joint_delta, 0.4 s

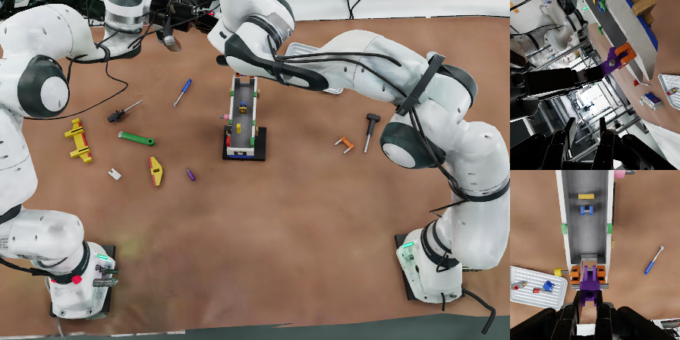R joints 61 31 -17 -74 -4 114 -126, 528 18 318, 26 -2 -97, 8 100 0, 22. L joints -5 35 -18 -87 -75 103 -121, 590 58 366, -26 -95 -16, 52 0 -86, 35. Camera -271 20 1221, 43 -2 -90, -4 -100 0

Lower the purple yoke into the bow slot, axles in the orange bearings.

R502493499484497507502478 L500500500500500500500501
